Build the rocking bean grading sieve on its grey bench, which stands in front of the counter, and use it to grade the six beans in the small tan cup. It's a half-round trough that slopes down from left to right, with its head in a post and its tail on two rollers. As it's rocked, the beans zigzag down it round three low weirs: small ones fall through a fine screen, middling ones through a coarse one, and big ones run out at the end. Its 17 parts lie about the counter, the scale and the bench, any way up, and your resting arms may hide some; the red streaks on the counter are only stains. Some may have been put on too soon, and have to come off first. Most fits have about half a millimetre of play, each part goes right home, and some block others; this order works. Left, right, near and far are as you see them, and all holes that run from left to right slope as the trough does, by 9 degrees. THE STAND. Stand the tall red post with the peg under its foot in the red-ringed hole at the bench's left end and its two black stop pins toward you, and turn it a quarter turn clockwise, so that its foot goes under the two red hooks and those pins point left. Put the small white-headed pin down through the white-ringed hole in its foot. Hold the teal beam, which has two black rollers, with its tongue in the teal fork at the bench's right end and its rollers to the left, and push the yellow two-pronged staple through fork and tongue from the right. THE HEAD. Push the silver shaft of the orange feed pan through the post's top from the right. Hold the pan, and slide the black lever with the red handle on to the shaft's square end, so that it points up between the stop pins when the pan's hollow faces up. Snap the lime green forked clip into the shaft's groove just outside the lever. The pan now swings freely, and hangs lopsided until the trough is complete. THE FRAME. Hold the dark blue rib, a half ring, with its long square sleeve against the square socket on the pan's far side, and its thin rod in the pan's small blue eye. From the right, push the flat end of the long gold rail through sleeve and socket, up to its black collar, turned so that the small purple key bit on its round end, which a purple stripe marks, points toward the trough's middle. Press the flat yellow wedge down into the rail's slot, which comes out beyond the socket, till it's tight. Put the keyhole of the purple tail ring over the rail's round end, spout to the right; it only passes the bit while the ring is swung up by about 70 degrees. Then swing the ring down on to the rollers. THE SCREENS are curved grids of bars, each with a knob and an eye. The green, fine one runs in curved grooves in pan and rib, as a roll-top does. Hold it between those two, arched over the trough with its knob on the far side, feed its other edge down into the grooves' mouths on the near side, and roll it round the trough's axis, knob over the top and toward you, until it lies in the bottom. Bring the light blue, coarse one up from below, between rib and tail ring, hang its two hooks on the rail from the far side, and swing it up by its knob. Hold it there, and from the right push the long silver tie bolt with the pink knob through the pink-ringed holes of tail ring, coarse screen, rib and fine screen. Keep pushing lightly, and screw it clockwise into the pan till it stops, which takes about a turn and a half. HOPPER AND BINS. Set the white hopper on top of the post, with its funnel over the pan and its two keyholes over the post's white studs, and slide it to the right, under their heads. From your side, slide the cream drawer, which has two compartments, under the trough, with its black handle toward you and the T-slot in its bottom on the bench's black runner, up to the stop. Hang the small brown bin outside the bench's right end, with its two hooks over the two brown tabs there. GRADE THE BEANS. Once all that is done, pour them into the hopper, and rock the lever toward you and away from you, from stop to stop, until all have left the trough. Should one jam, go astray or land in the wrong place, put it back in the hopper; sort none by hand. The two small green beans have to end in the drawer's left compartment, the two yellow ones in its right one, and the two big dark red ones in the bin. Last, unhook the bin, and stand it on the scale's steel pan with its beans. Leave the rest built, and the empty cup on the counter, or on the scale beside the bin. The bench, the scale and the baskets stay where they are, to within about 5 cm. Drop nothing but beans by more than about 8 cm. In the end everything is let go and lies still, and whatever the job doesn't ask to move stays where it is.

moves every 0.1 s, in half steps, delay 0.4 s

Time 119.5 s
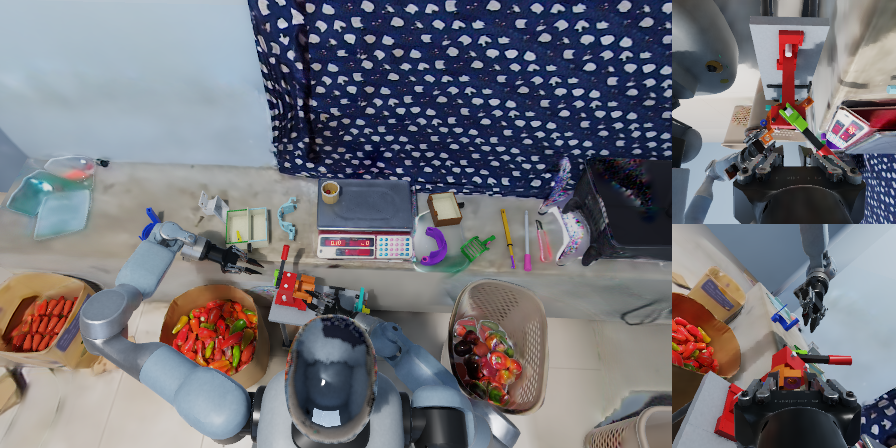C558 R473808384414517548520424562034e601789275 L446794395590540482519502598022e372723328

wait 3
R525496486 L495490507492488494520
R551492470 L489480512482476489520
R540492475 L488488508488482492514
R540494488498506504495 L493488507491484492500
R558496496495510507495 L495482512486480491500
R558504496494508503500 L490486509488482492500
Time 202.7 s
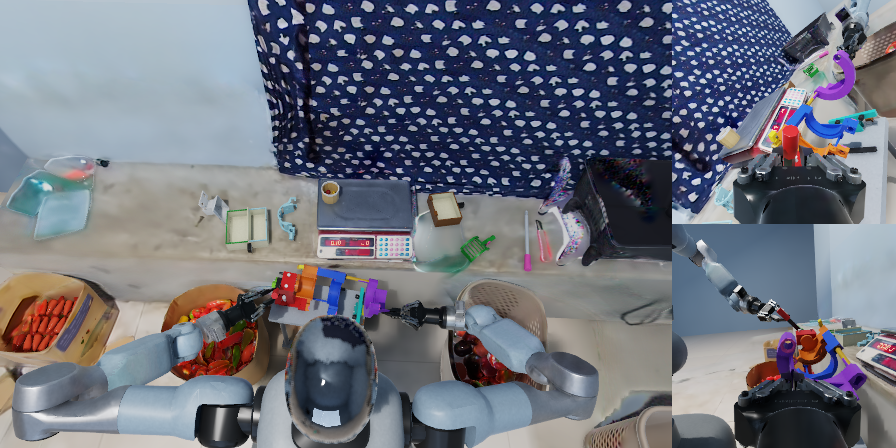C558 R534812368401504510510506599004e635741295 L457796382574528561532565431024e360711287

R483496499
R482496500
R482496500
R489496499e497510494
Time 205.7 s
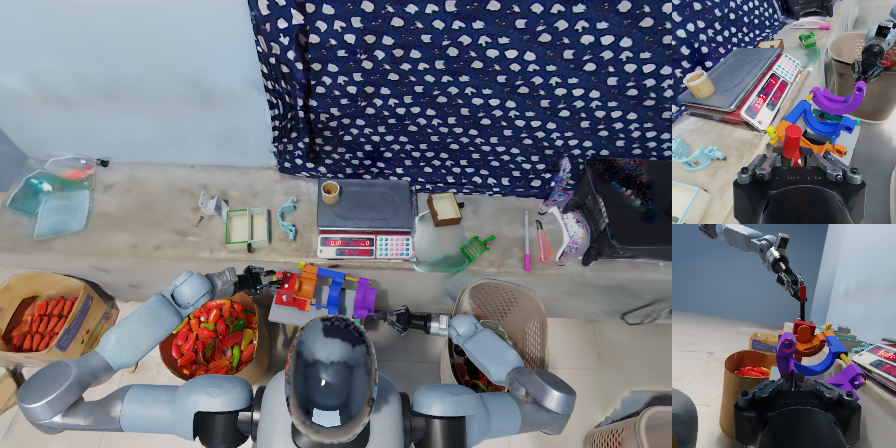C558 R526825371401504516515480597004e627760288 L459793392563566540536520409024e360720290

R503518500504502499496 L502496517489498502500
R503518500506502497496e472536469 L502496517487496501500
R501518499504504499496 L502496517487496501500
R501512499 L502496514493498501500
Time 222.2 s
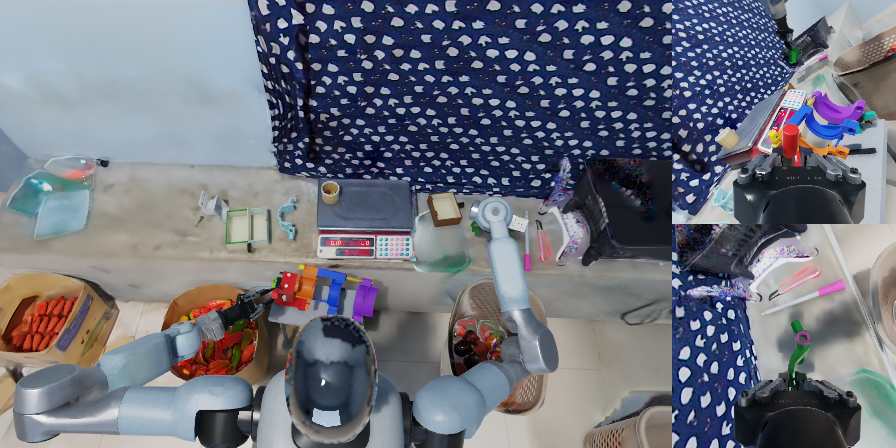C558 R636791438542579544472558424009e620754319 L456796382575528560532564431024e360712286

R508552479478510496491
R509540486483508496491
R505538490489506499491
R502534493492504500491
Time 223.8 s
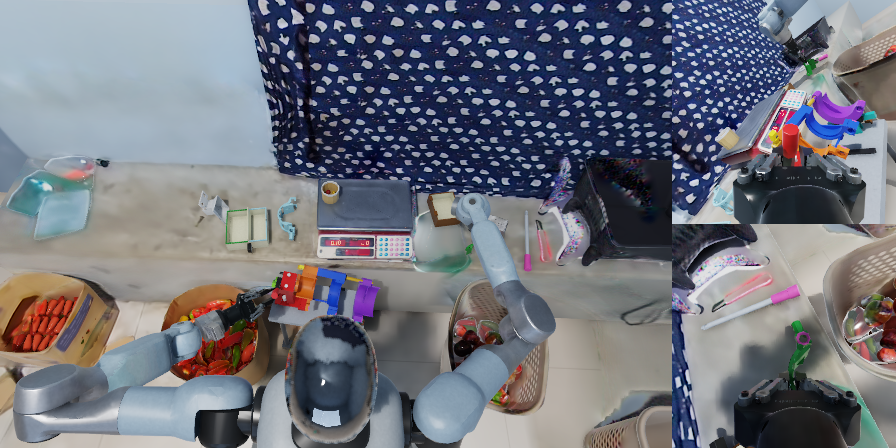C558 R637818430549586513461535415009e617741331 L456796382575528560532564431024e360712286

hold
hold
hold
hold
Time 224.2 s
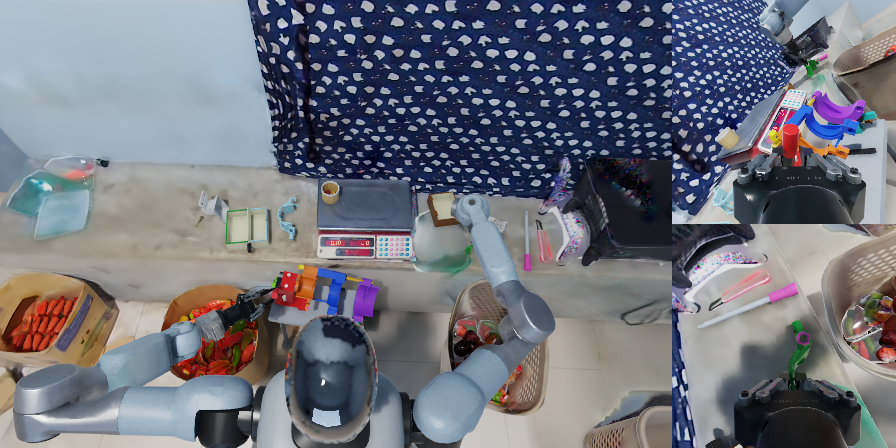C558 R636819430548587513461535415009e617741331 L456796382575528560532564431024e360712286

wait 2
R500504500
R500508500
R499512499
R497516497
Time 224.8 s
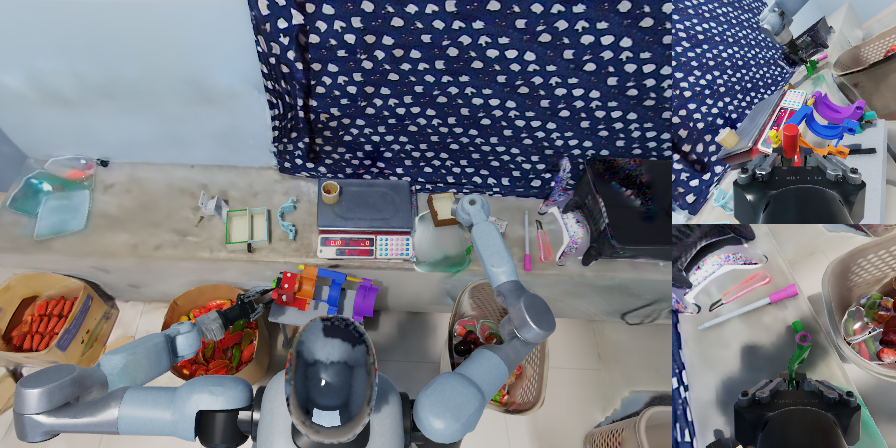C558 R637819430548587513461535415009e617741331 L456796382575528560532564431024e360712286

R496516498
R497516500e495494507
R497510500e498492507
hold
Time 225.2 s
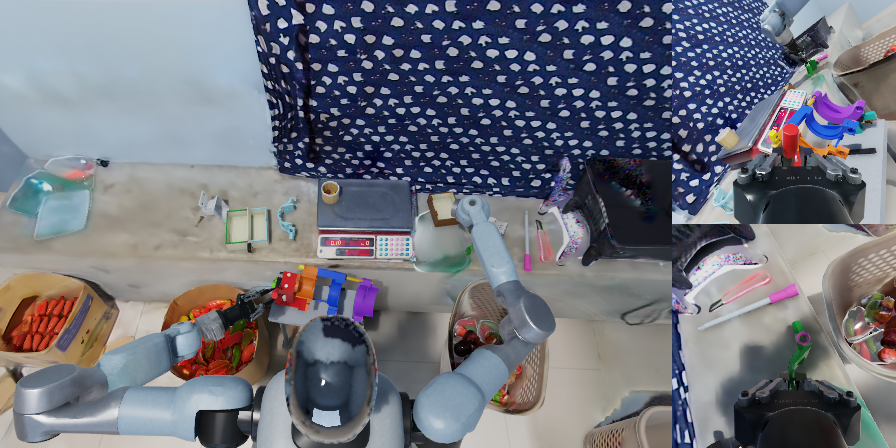C558 R637820430549586513461535415009e617741331 L456796382575528560532564431024e360712286

hold
hold
R501502499497500500517
R500502500497500500517
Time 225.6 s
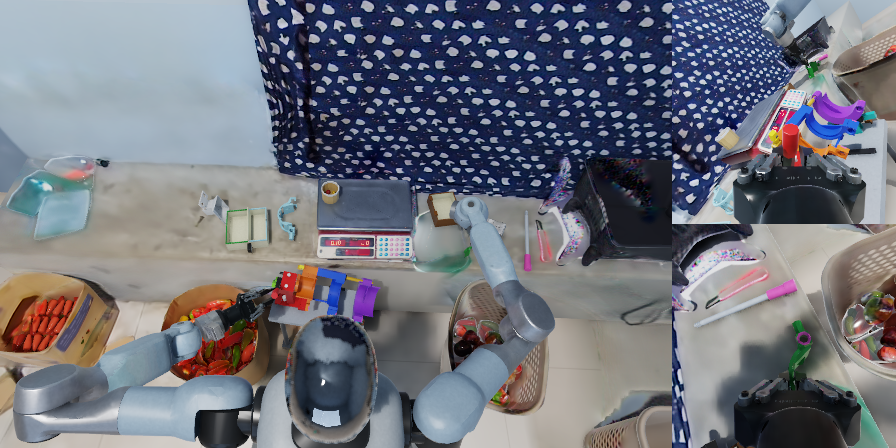C558 R636822430548587513461535415009e617741332 L456796382575528560532564431023e360712286

R499500501500500500514
hold
hold
hold
hold
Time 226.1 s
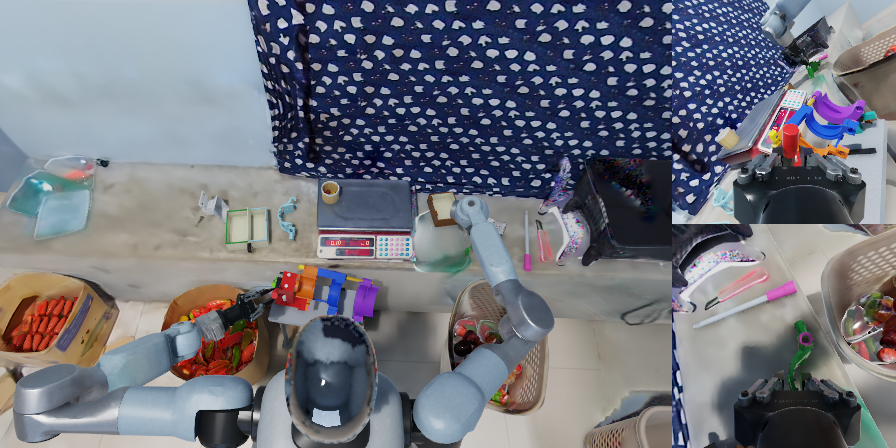C558 R637822430548587513461534415024e617741332 L456796382575528560532564431023e360712286

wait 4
R495476494503496506500
R488452487504494510500
R504450486509490519508
R515464489513484526508
R535478479514484528506
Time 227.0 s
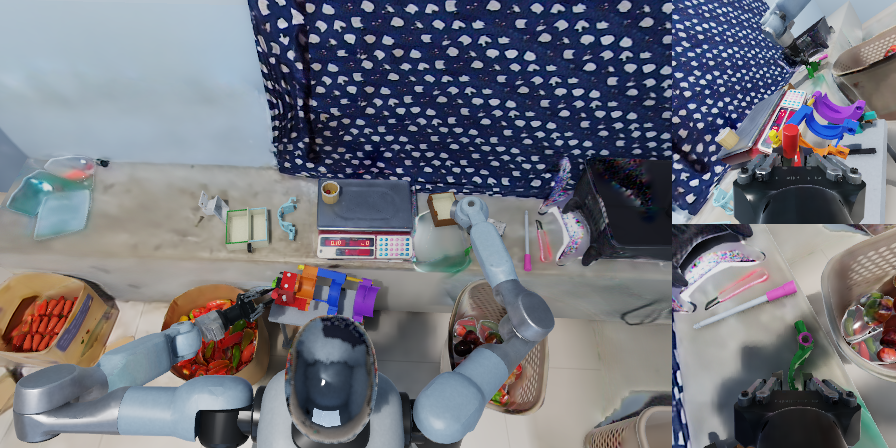C558 R637822429548587513461534414025e618741331 L456796382575528560532564431023e360712286

R534486481514484528500
R534496481513484526500e522524440
R535506479513486526500e513532448
R535520476513488529500
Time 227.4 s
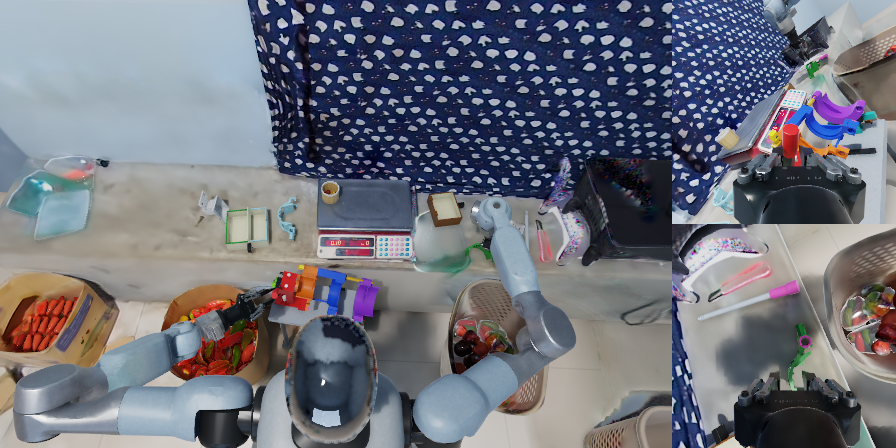C558 R637814427532592522464534413032e625738321 L456796382575528560532564431023e360712286

R541524477513488529500
R538532479510488526500
R531534483510490523500
R522530486509494519500
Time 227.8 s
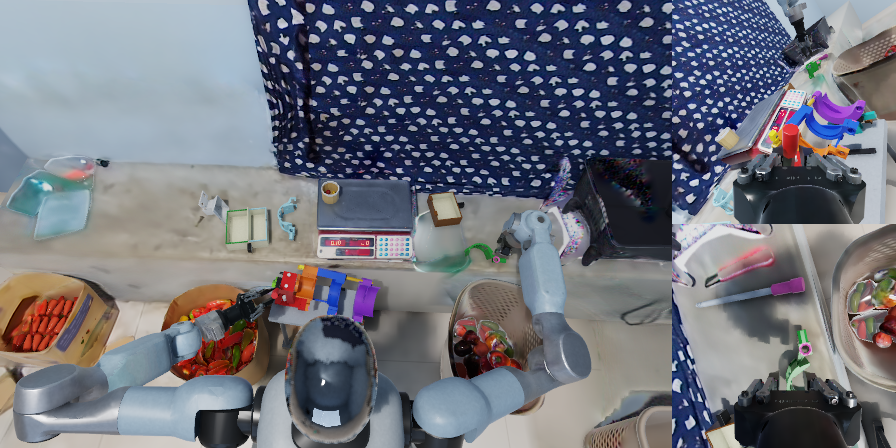C558 R642814423509593534468535412033e630742310 L456796382575528560532564431023e360712286

R515516489504498510500
R510514493502498509500
R509512498504496510500e482524519
R512512495504496510500e479526522
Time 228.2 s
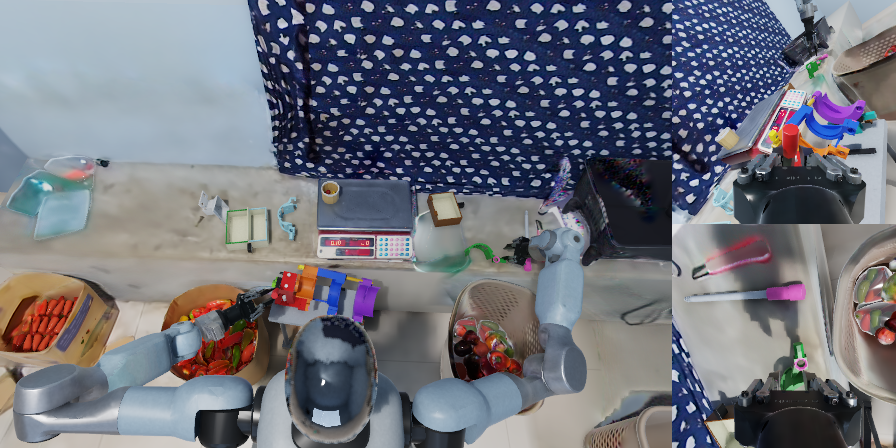C558 R648819420490590542471537412033e628749306 L456796382575528560532564431023e360712286

R507510496504498510500
R509510495502498509500
R509508498504498507500
R509508498504498507500e482512524
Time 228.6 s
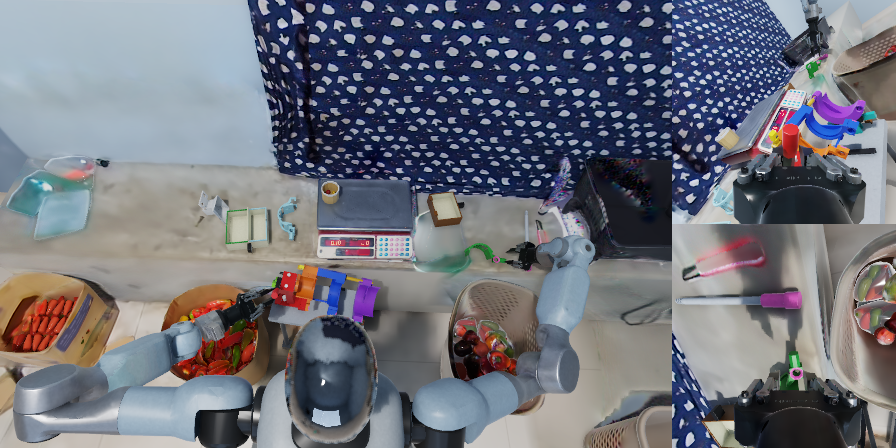C558 R650822419483588543471538412033e626753308 L456796382575528560532564431023e360712286

R507504499503498506500e480516523
R498496507504500504500
R501494504
hold
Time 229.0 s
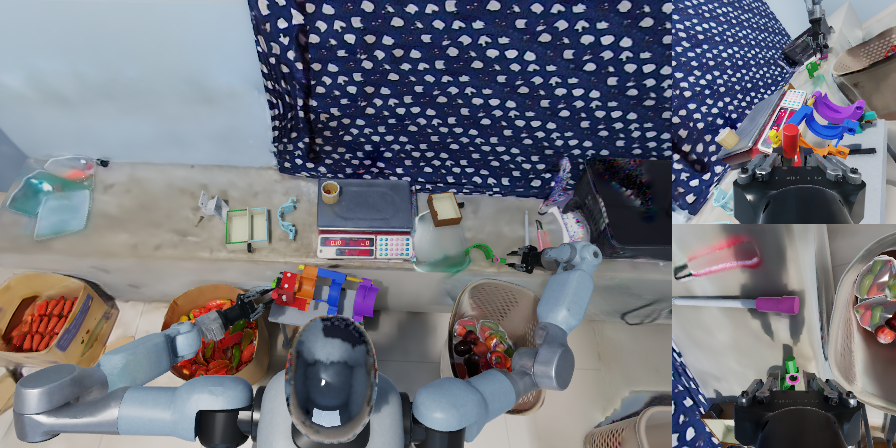C558 R652825417477587544472538412033e624754311 L456796382575528560532564431023e360712286

hold
hold
R497510505
R494520511
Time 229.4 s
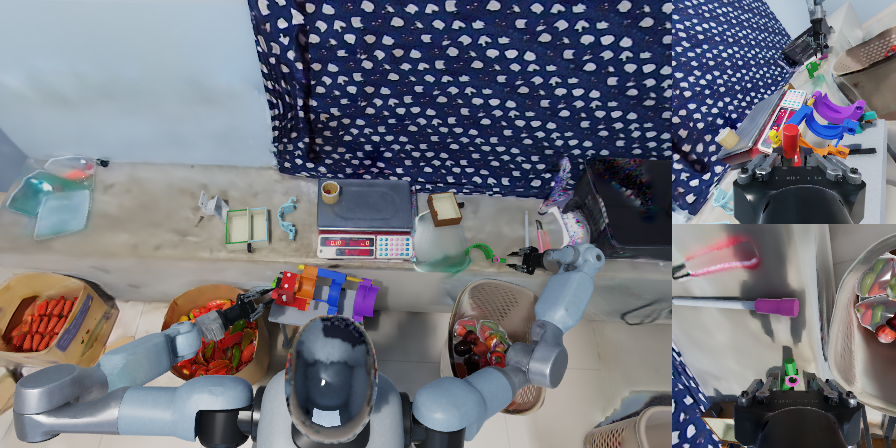C558 R652824417475586545472538412033e622756313 L456796382575528560532564431023e360712286

R490524509
R493514507
R497510505e488504519
R495512507e486506520
R488510511
R494512508
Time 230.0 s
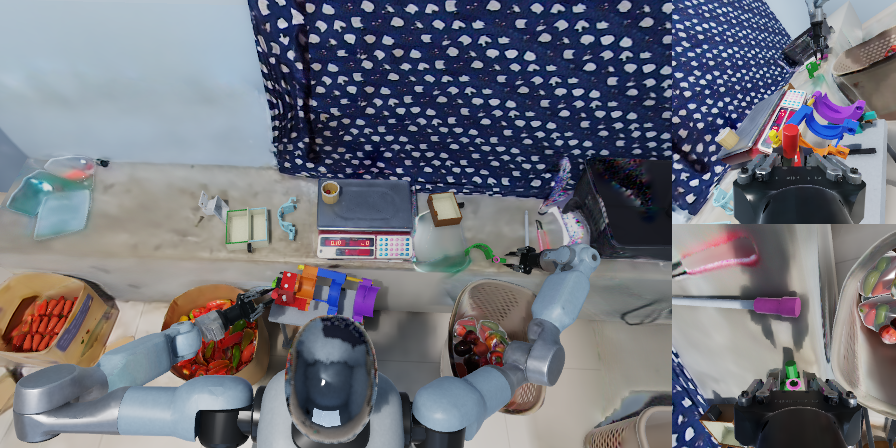C558 R651827419475585546471539412033e621757315 L456796382575528560532564431023e360712286

R494512508499498501500
R494510505
R496506504
hold
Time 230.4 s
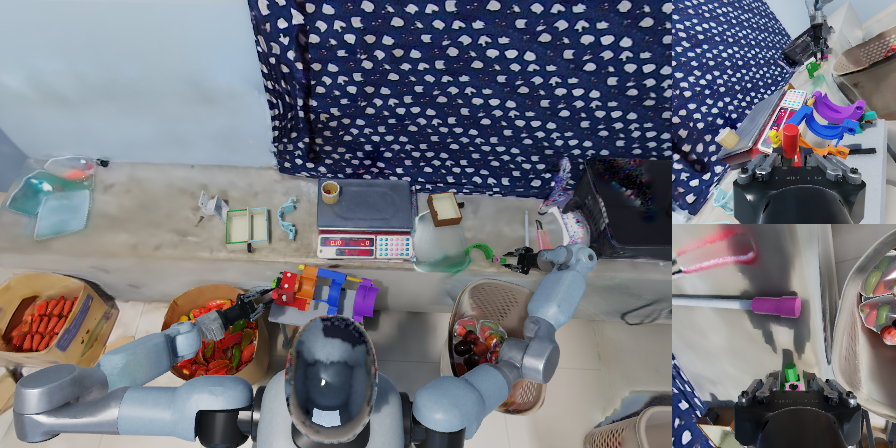C558 R650830420475586546472539412033e619758317 L456796382575528560532564431023e360712286

R497502500500500500467
R499500501500500500467
R499500501500500500478
R499500501500500500484
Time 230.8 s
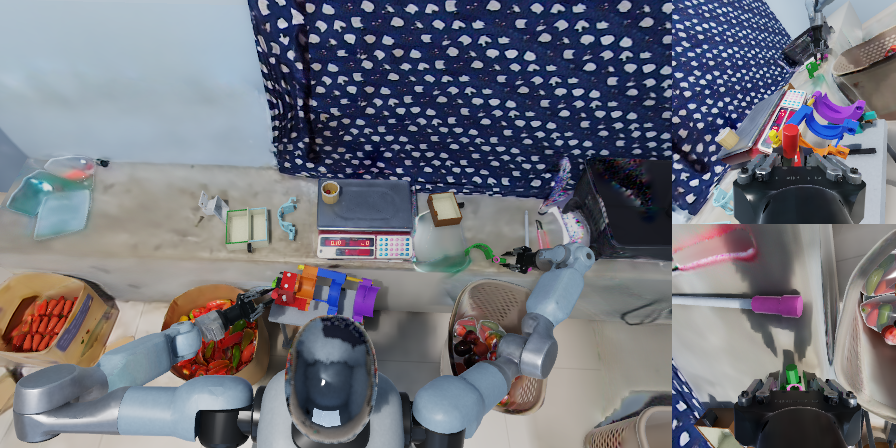C558 R650831421475586545472538412033e618757319 L456796382575528560532564431023e360712286

R499500501500500500484
R499500501500500500484
hold
hold
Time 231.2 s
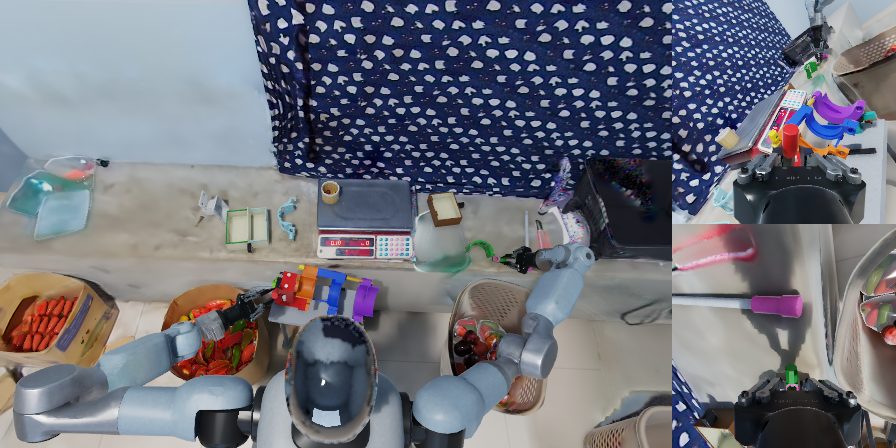C558 R650831421475586545472538412016e618757319 L456796382575528560532564431023e360712286

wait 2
R497466500501498499490
R496432498
R476420497512492492490
R451428496521484484490
R436450488521480481490
R435454491522480483490
R452470492518484487490e497530446
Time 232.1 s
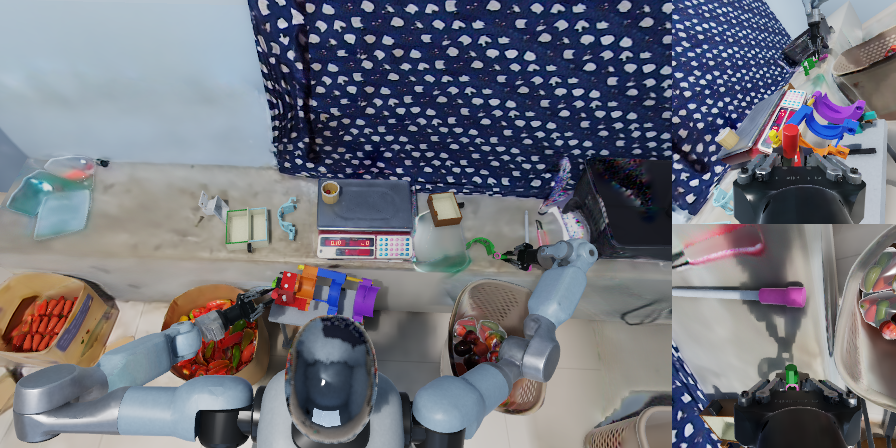C558 R648823421475585546473539412016e620758315 L456796382575528560532564431023e360712286

R448474490519484488490e494528449
R438472491522482488490
R448478490516484491490
R448480490517484492490
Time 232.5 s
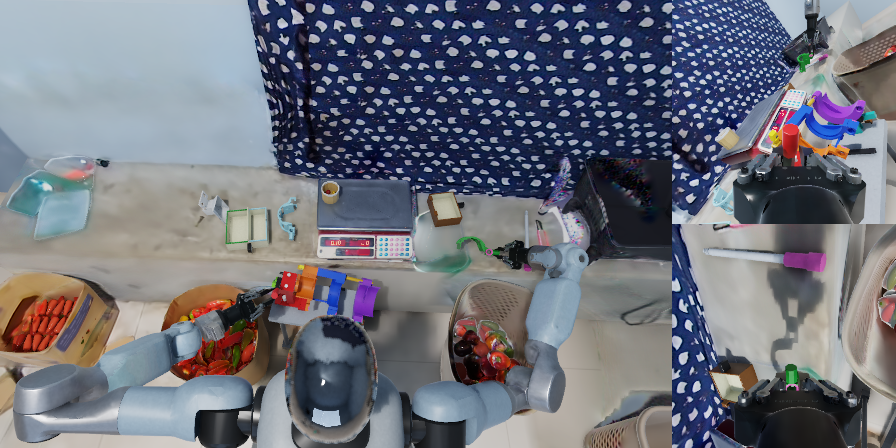C558 R637813420478581555489554417016e622765300 L456796382575528560532564431023e360712286

R438480488522480491490
R448488487516482494490
R448488487516482494490
R440484487522480494490
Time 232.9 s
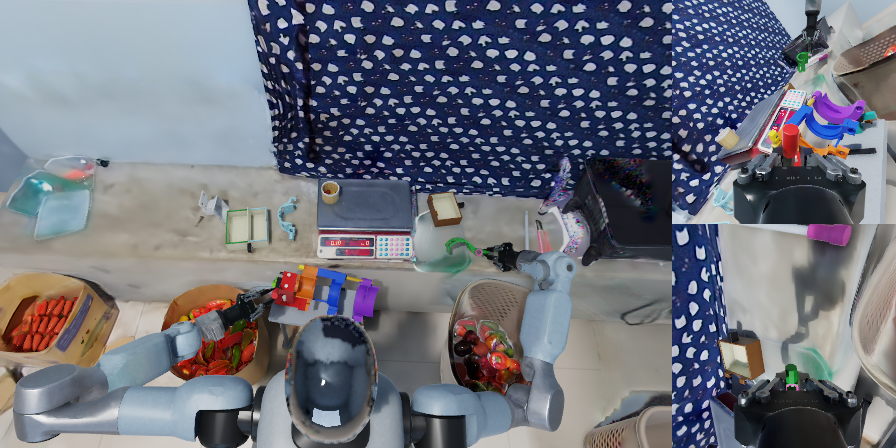C558 R626808419476574563502565424016e621770290 L456796382575528560532564431023e360712286

R448492487517484495490
R450492486514484495490
R440488487520478495490e502498460
R451492487516482497490e510486464
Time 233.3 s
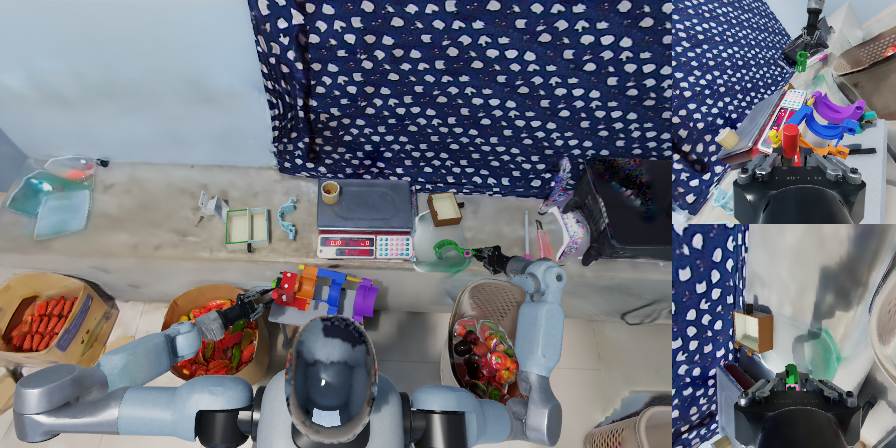C558 R614805417471566569515575435016e619773283 L456796382575528560532564431023e360712286

R453500483514482495490
R437494484520478495490
R448496487514484498490e536450462
R451502482513482494490e550428469
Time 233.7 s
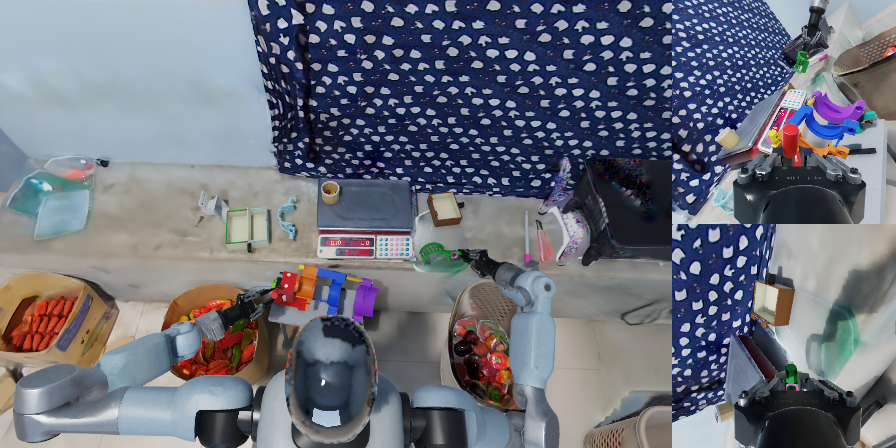C558 R602803415463557573525582449016e618775275 L456796382575528560532564431023e360712286

R437502481519476494490
R447508480510480496490
R449506482511482498490e524456494
R438496485520478495490e523456498
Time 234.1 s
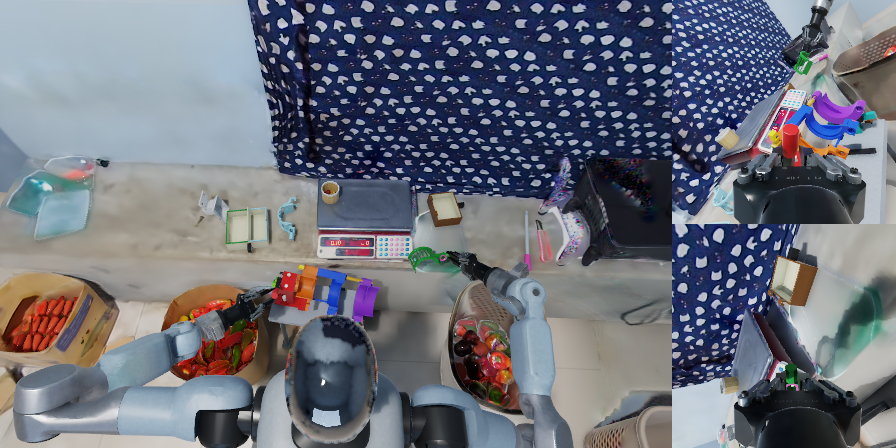C558 R591800413454548575533587464016e622769269 L456796382575528560532564431023e360712286

R449506482512482495490
R448502484513482496490
R437494487520478495490e507490510
R448498487514482498490e514478512
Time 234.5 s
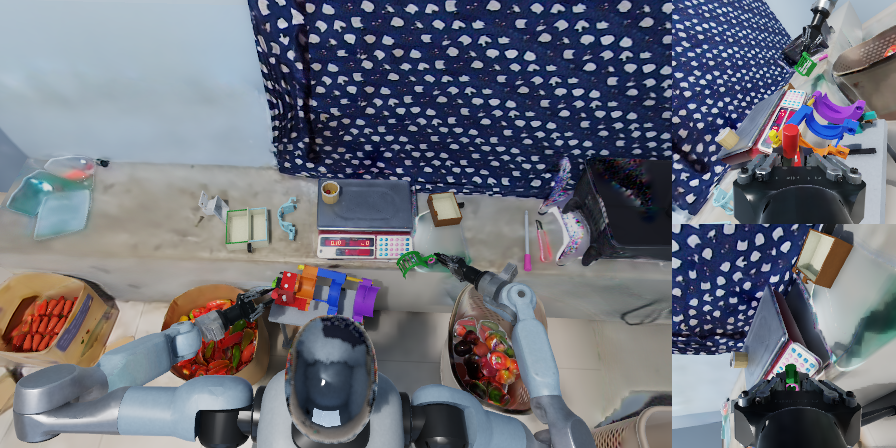C558 R580799411445540573539590481016e628759267 L456796382575528560532564431023e360712286

R450496486514482498490
R440494487519478497490
R448498490514482498490e506490519
R449494492514482498490e511482525
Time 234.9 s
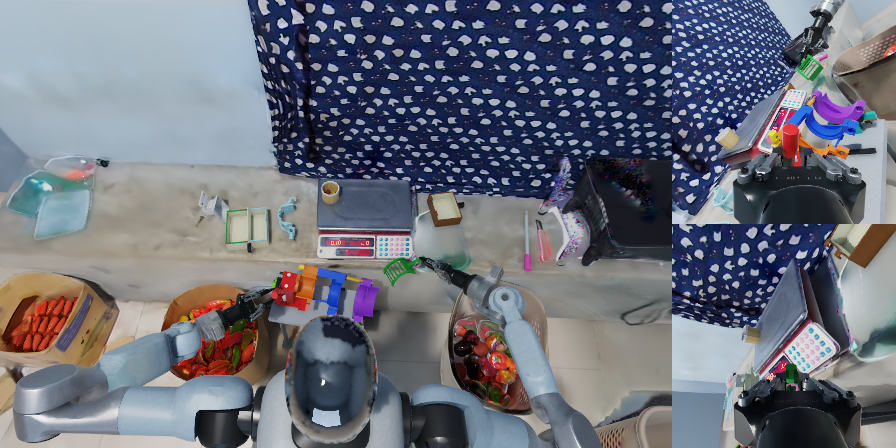C558 R568799408435533569543590497016e630756267 L456796382575528560532564431023e360712286

R443496487519478494490
R454498490514484498490
R452496492516482499490e503496527
R441494491520478495490e504494537
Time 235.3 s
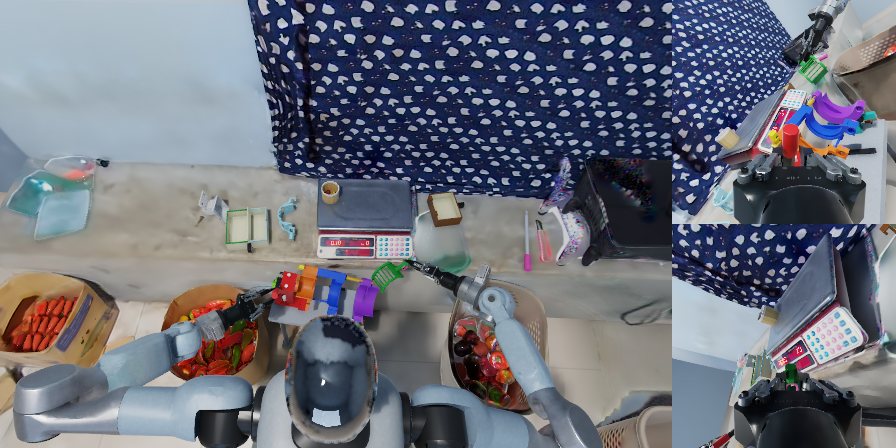C558 R556797405427526563544589514016e630756271 L456796382575528560532564431023e360712286

R455500492514484495490
R452496492514482498490
R440496487519476497490e495508539
R454494493514484498490e502492536
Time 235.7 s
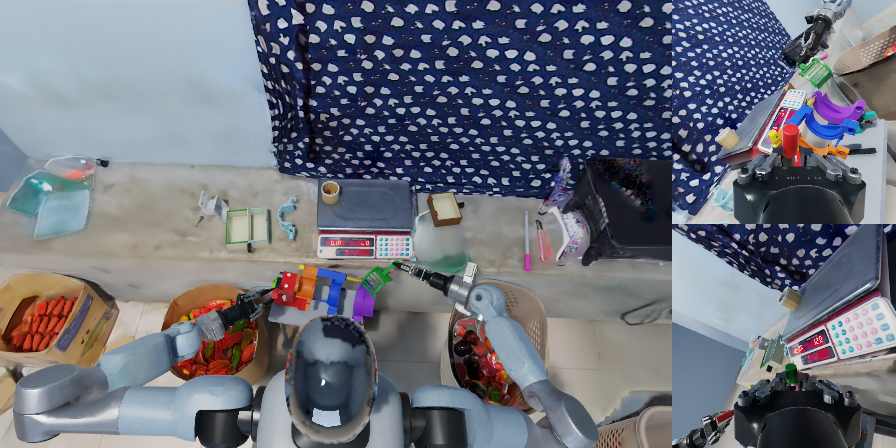C558 R544796402418520554542585532016e630756275 L456796382575528560532564431023e360712286

R455498492514484498490
R441498488519476497490
R451498493514482498490
R456496496514484498490e495500539
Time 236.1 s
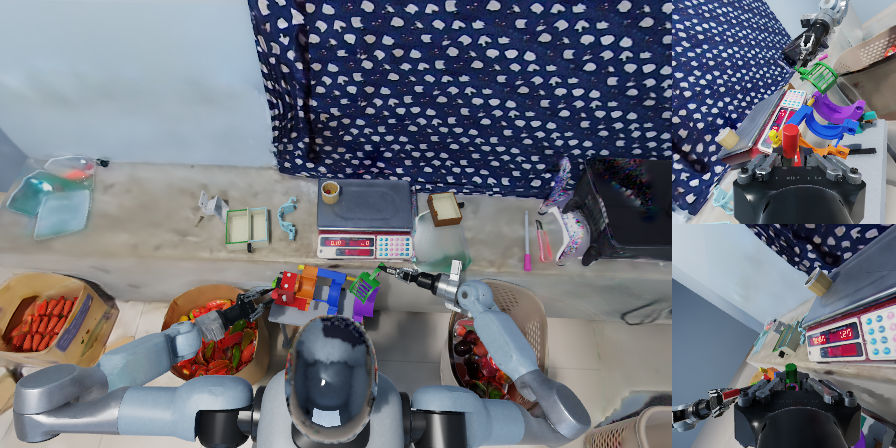C558 R532795399412516544538579548016e629758282 L456796382575528560532564431023e360712286

R442496490519478497490e492500548
R452498492516482497490
R454496493514482498490
R442500490519478497490
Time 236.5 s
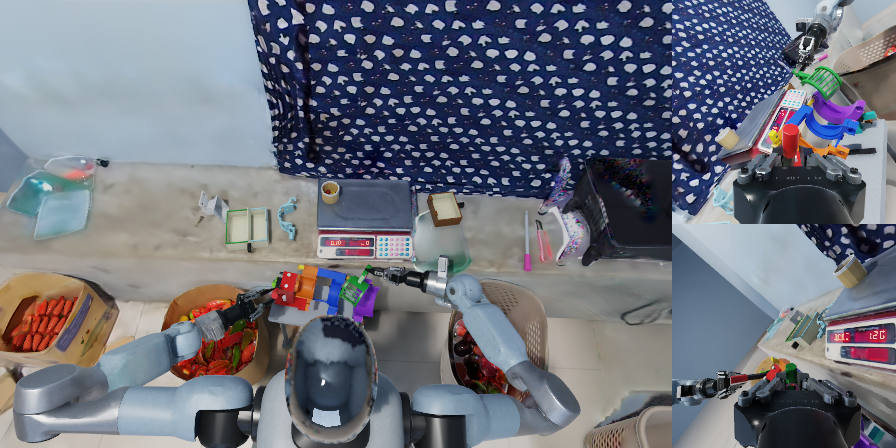C558 R522795397406513533532572562016e627761289 L456796382575528560532564431023e360712286

R452496495514484498490
R454498493514482498490e486500545
R447500491519478497490e480500553
R451498493514482498490
